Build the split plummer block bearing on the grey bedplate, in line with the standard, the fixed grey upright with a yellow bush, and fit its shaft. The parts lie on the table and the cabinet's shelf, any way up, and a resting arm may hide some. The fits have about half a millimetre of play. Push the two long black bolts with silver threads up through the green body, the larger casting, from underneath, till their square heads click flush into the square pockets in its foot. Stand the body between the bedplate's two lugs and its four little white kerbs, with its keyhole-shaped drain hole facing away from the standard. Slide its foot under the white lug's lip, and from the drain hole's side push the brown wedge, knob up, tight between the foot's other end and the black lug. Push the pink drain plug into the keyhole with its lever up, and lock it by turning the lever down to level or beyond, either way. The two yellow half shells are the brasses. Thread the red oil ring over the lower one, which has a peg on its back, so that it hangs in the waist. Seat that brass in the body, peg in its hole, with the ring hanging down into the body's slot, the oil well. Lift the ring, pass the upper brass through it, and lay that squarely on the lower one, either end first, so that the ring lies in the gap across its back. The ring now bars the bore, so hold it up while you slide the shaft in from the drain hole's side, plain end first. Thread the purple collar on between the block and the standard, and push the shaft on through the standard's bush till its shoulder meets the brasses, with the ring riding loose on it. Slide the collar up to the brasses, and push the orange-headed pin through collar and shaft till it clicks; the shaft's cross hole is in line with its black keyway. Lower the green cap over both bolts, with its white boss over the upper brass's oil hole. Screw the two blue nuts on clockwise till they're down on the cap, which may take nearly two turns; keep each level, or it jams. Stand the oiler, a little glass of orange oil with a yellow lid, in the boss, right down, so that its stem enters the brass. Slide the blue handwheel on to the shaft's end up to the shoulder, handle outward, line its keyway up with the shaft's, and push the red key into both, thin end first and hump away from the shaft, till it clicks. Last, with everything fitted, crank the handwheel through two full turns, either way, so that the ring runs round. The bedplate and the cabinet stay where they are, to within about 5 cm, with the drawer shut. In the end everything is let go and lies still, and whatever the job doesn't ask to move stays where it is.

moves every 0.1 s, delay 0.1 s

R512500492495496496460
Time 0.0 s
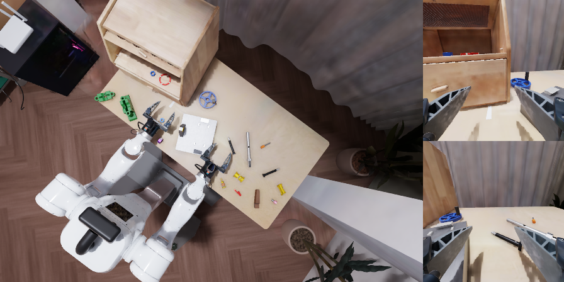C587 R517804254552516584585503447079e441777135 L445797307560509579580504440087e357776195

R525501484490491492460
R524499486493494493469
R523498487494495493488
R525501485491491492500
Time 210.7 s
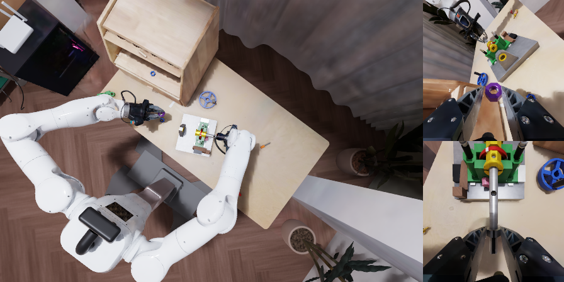C587 R523799266483598504523500597026e507697198 L441787297581559495446570453032e326711269

L509488497511514505490
L508489496511514505490
L508489497512513505490
L508490496512513505490
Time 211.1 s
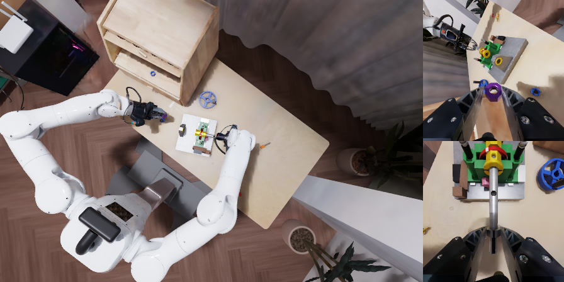C587 R523799266483598504523500597026e507697198 L444783295574567490433571478032e330709272

L510490494511514505490
L509490495511514505490
L509490496512514505490
L505494498507508503490
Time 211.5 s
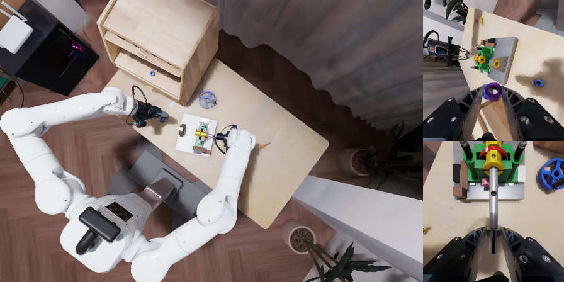C587 R523799266483598504523500597026e507697198 L447780293566574487426567502032e333708274

L503497499
hold
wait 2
L503496499505505502490
L506493497510511504490
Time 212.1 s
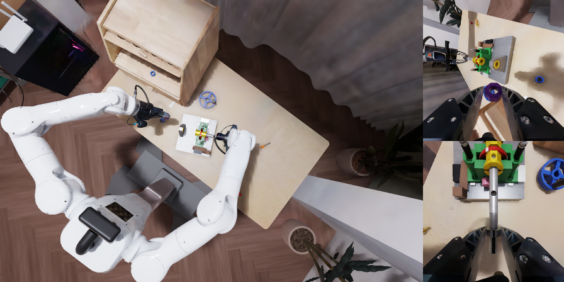C587 R523799266483598504523500597026e507697198 L448779293564575488425565508032e335707275

L509491494512514504490
L509492494512514505490
L509492494512513505490
L509492495513513504490
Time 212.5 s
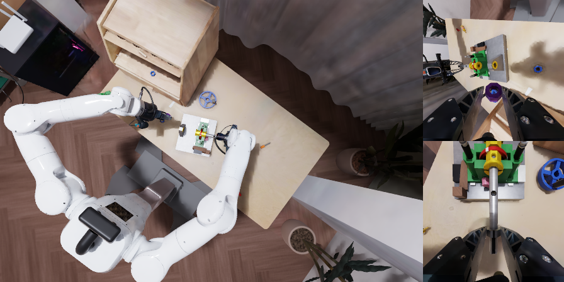C587 R523799266483598504523500597026e507697198 L451776291556582490424556534032e340704278

L508493494513514504490
L508493494512514504490
L509492494512513504490
L509493494513513504490
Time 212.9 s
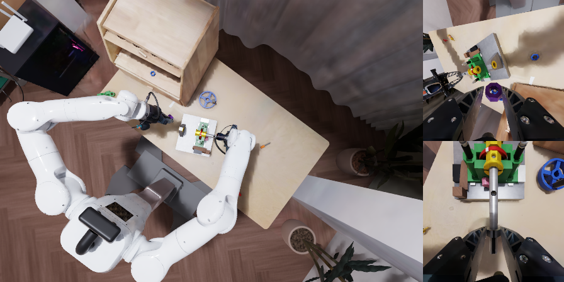C587 R523799266483598504523500597026e507697198 L454773289548587496432540561032e346701280

L509494494513513504490
L508495494513513504490
L509496494513513504490
L509497493513513504490
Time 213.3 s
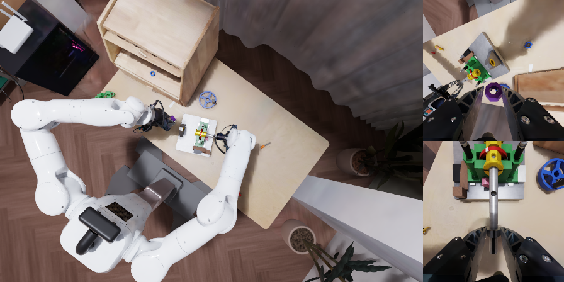C587 R523799266483598504523500597026e507697198 L457772288544590504441525577032e351699281

L509499493513513504490
L508501493513513503490
L508504494513513503490
L508505493513513503490
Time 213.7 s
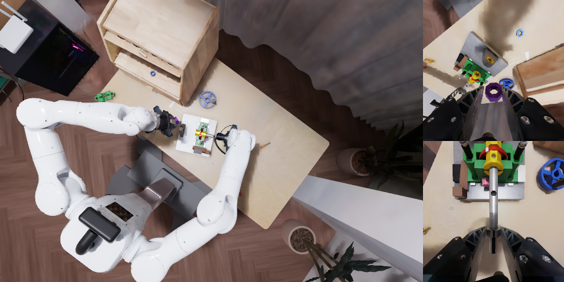C587 R523799266483598504523500597026e507697198 L461772286541590515457505590032e357697282

L508507492513512503490e516493501
L508510492514512503490e517493501
L508512493514512502490
L508514492514512502490
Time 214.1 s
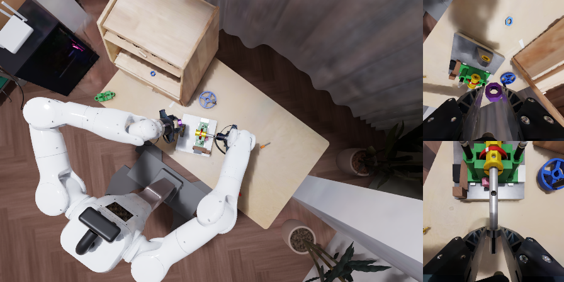C587 R523799266483598504523500597026e507697198 L465774284542587527474484595032e364696283

L508517492514512502490
L508518491513512501490
L508521491513511501490
L508523491514511500490
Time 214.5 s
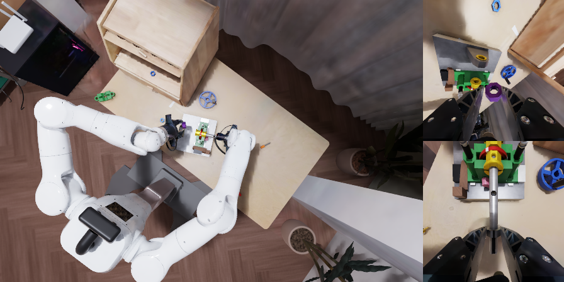C587 R523799266483598504523500597026e507697198 L470781282547580538490463592032e371698283

L508525491514512500490
L507526492514512501490
L503516495508506501490
L502514496506505501490
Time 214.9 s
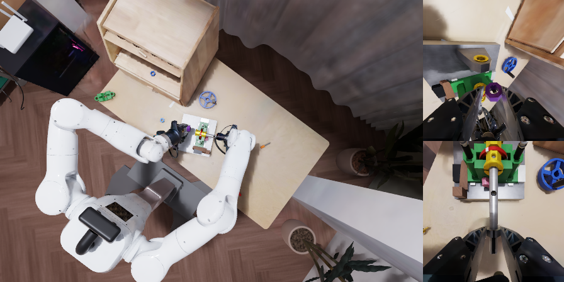C587 R523799266483598504523500597026e507697198 L474789279554572545504445583032e379703283

L506514497509507499490
L504517496508506500490
L501511498504503501490e511502498
L502508498504503500490e510500498
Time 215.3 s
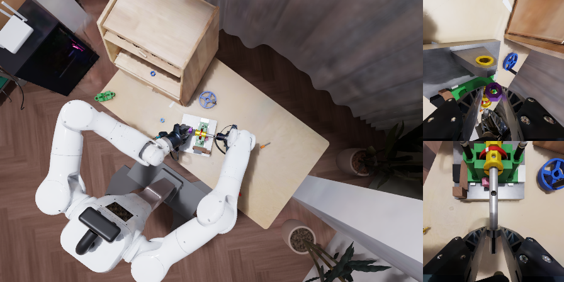C587 R523799266483598504523500597026e507697198 L475794278557567547510438578032e383705283

L503507499505504500490
L501509498504503501490
L501508499504503500490
L502508498504503500490
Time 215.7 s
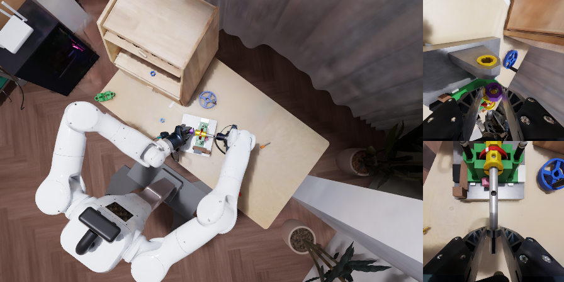C587 R523799266483598504523500597026e507697198 L477796277560564548513432573032e387706282

L502509499504503500490
L502507499503503500490
L499504500
hold
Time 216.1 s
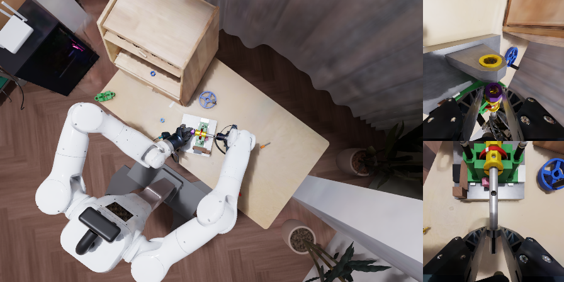C587 R523799266483598504523500597026e507697198 L478798277562562549516429569032e389707281

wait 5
L501501499501499501508
L502501499
L504501498
L503500499500499501500
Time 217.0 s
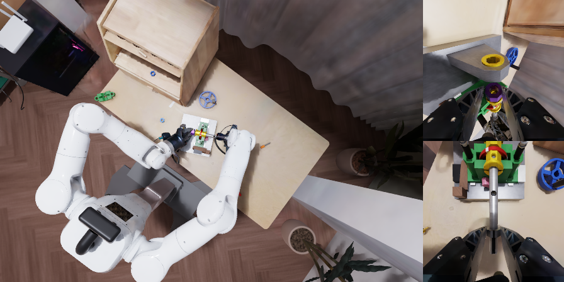C587 R523799266483598504523500597026e507697198 L478799276561562550516429569032e390708281

L502500499
L502499500
hold
hold
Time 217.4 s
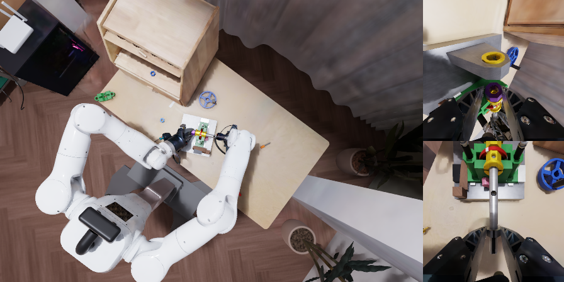C587 R523799266483598504523500597026e506696198 L478799276560562550516429569032e391708281

R495499501
R491499502
R489499503
R488499504
R489499504
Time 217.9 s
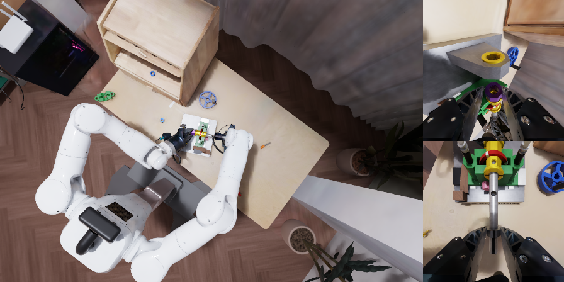C587 R520799266483598504523500597026e506695198 L479799276560562550516429569032e391708281

R490499503
R491499503
R491499503
R488499504
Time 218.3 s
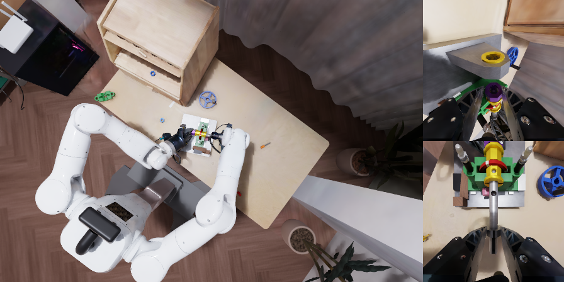C587 R516799267483598504523500597026e505694199 L479799276560562550516429569032e391708281

R486499504
R485499505
R485499504
R483500505
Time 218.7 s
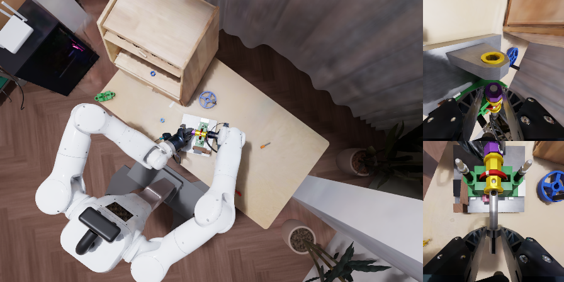C587 R512799268483599504523500597026e505693199 L478799276560562550516429569032e391708281

R482499505
R485499504
R485499504
R487499504
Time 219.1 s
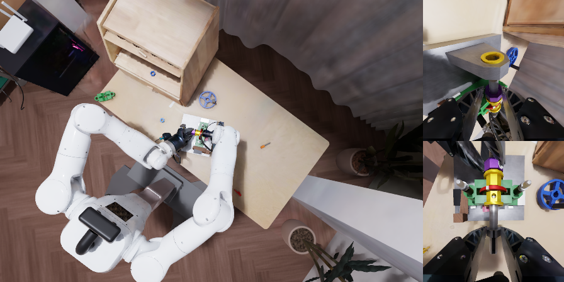C587 R506799270483598504523500597026e504692200 L479799276560562550516429569032e391708281

R489499503
R491499503
R491500503
R491500503
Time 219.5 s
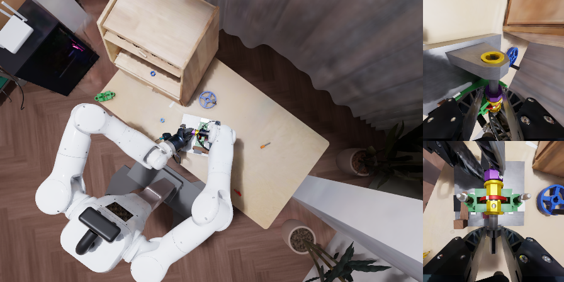C587 R502799270483598504523500597026e503692201 L479799276560562550516429569032e391708281

R490499503
R493499502
R493499502
R493499502
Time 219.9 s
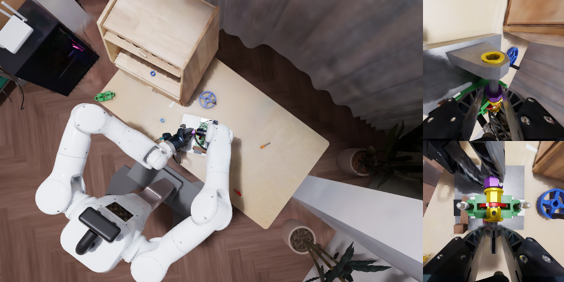C587 R500799271483598504523500597026e502691202 L479799276560562550516429569032e391708281

R491499503
R491500503
R492500503
R495499502
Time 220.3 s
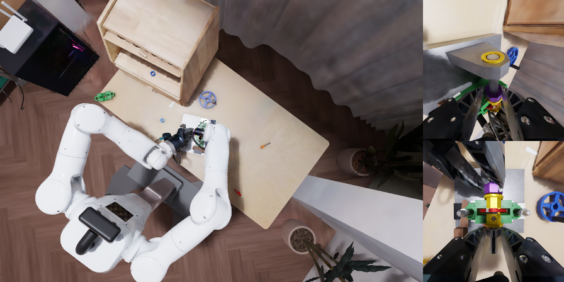C587 R497799272483598504523500597026e501691202 L479799276560562550516429569032e391708281

R497499501
R498499501
hold
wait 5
L500500500500500500514
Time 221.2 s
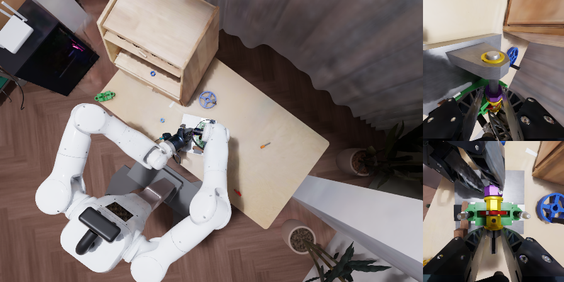C587 R497799272483598504523500597026e501691202 L479799276560562550516429569035e391708281

L500500500500500500514
L500500500500500500508
hold
hold
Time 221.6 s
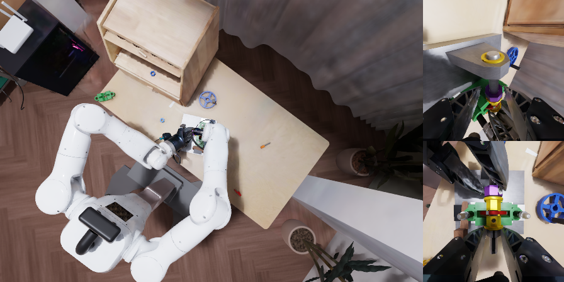C587 R497799272483598504523500597026e501691202 L478799276560564548517431570045e389707281

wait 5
L500500500493500502500
L500501500486500503500
L502497504484499503500
L501498504484499503500
L501497504484499503500
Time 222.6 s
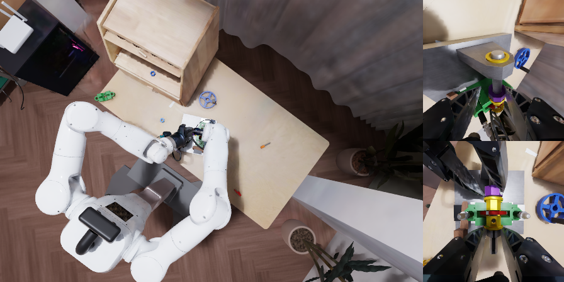C587 R497799272483598504523500597026e501691202 L479800275556576533520448583045e386703282

L501498505483499503500
L502498505484499503500
L501498505484498503500
L501498504484498503500
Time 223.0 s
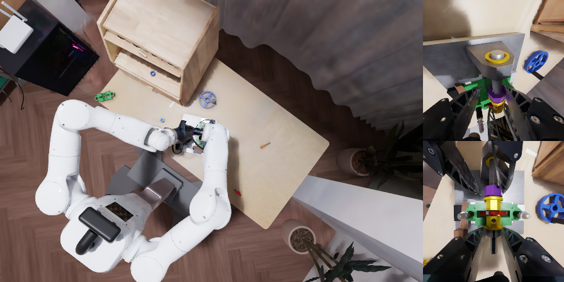C587 R497799272483598504523500597026e501691202 L479800274551585510523476594045e382700282

L501498505484499503500
L502498505484499503500
L502499505484499503500
L501499505491499502500
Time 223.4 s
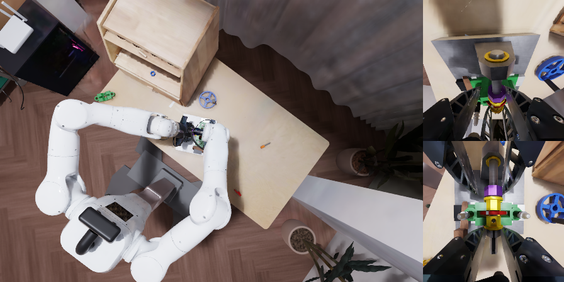C587 R497799272483598504523500597026e501691202 L479799275547588490523498597045e381699283

L501500504
hold
hold
L500500500500499500460
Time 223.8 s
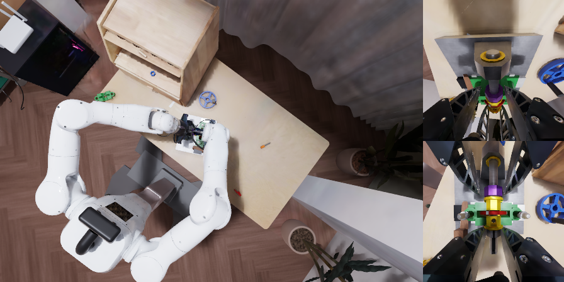C587 R497799272483598504523500597026e501691202 L479799275547588490523499597045e382700283

L500500500500499500460
L500500500500500500467
L500500500500500500467
L500500500500500500467
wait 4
L500500500507501499490
L501500501515501498490
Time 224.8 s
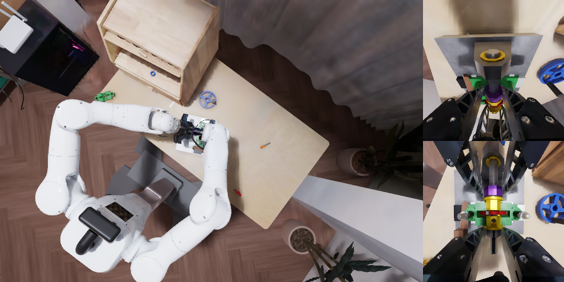C587 R497799272483598504523500597026e501691202 L479799276548588496522492597033e382700282

L500500500517501497490
L499500500517501497490
L499500500517500497490
L499500500518500497490
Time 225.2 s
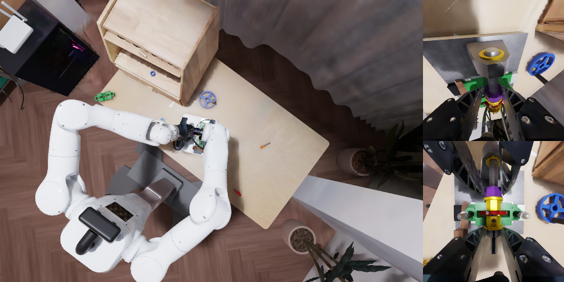C587 R497799272483598504523500597026e501691202 L480799276552583519521466592033e384700282

L499500500517501497490
L499500500517501496490
L500500500517500496490
L500500500517500497490
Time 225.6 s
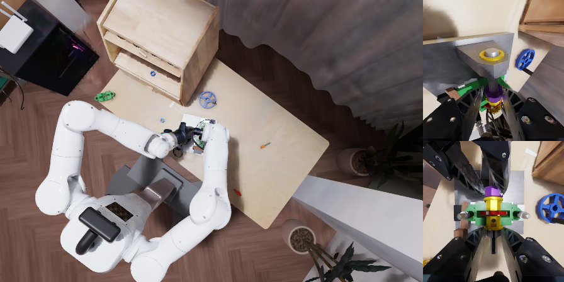C587 R497799272483598504523500597026e501691202 L480799276556575536519446582033e387703282

L500500500517501497490
L499500500517501496490
L499501500510500498490
Le506499498
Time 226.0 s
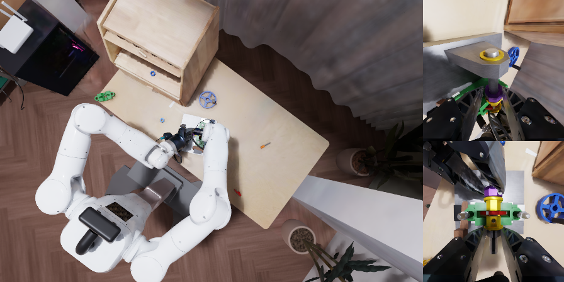C587 R497799272483598504523500597026e501691202 L479799276559563551516429568033e392707280

Le504496499
hold
hold
L500500500500500500515
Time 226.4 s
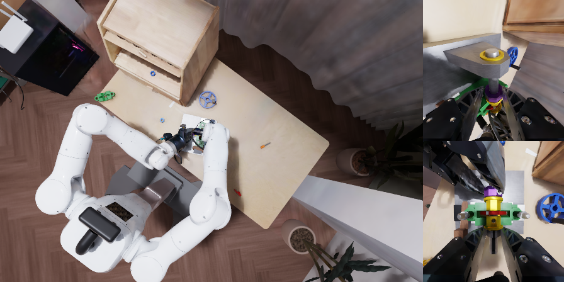C587 R497799272483598504523500597026e501691202 L479799276559563551517429568034e393707280

L500500500500500500515
L500500500500500500513
hold
hold
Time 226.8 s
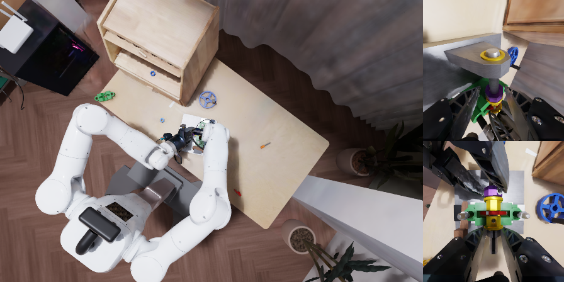C587 R497799272483598504523500597026e501691202 L479799276559563551517429568047e392706280

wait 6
L500500500492500502500
L500501500485500503500
L501496504484499502500
L501497502483499503500
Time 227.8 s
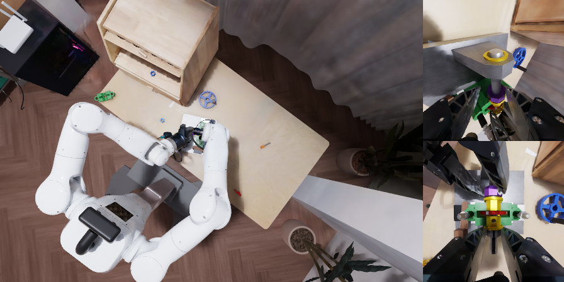C587 R497799272483598504523500597026e501691202 L479800275555575536520446582047e388702281

L501497503483499503500
L501497503483499503500
L501497503483499503500
L502497504483499503500
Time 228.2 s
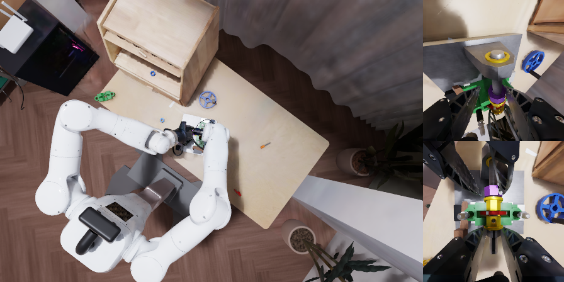C587 R497799272483598504523500597026e501691202 L479800275551584517523468592047e384699282

L501498504483499503500
L501497504483499503500
L502497505491499502500
L502498505
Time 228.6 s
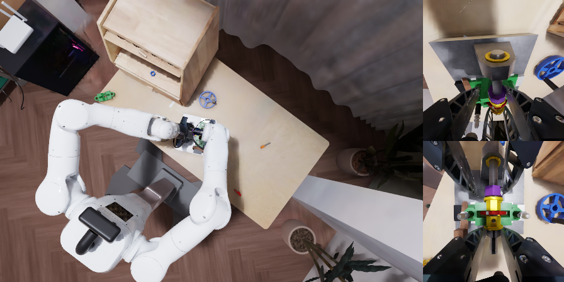C587 R497799272483598504523500597026e501691202 L479800276547588499523489597047e383698282

hold
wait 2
L500500499497500500510
L500500499495500501510
L500500502492500501506
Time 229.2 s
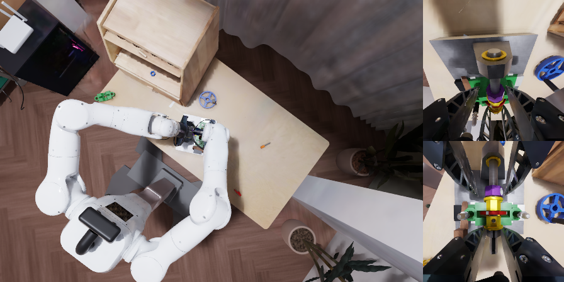C587 R497799272483598504523500597026e501691202 L479799275546588493523495597056e383698282

L500500502490500502500
L501500503490499502500
L501500502490499502500
L500500502490500503500
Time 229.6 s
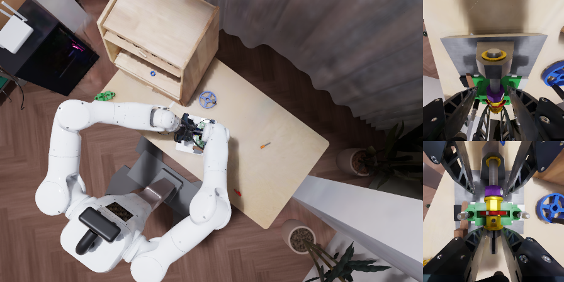C587 R497799272483598504523500597026e501691202 L479799275544588481523509597057e384700282

L500500502490500503500
L501500503490499502500
L500501502490499502500
L500501502492499502500
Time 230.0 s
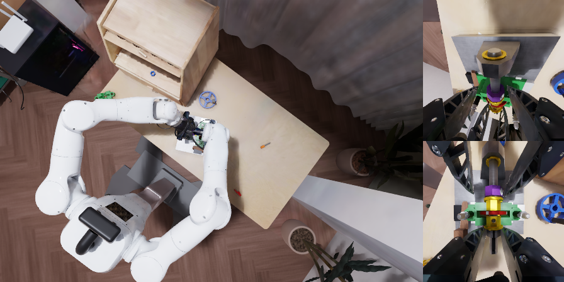C587 R497799272483598504523500597026e501691202 L479799274541585467523525594057e386702282

L500501502494499502500
L500501502497500501500
L500501502
hold
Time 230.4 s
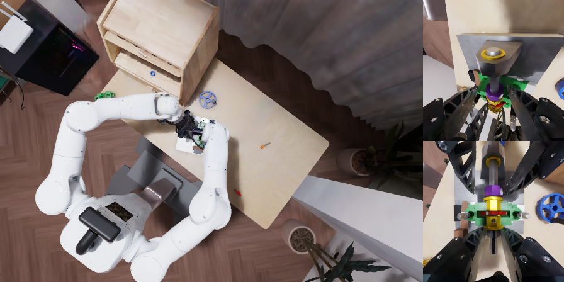C587 R497799272483598504523500597026e501691202 L479799275540584463522530593057e388703281

L499502500
L499502500
hold
hold
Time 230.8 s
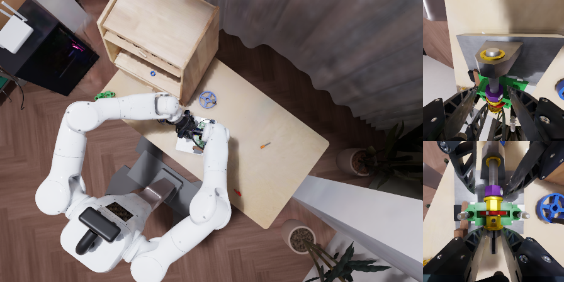C587 R497799272483598504523500597026e501691202 L479799275539584463522530593057e388703281

hold
L500500500500500500460
L500500500500500500460
L500500500500500500460
L500500499499500500468
